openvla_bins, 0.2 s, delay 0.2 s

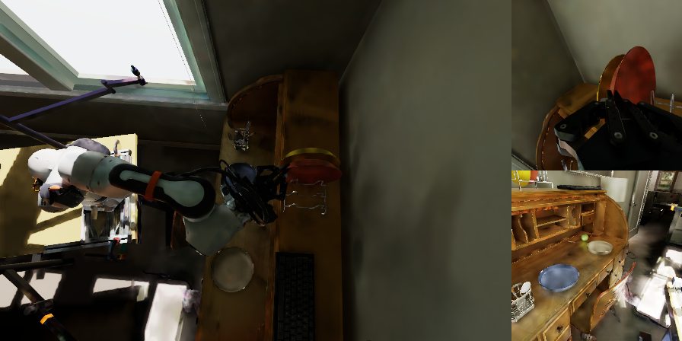R 93 -8 706, 71 -63 31, 62 77 13, 3. Camera 1270, 0 -28 -96

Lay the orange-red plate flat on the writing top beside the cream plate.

126 121 108 128 128 128 0
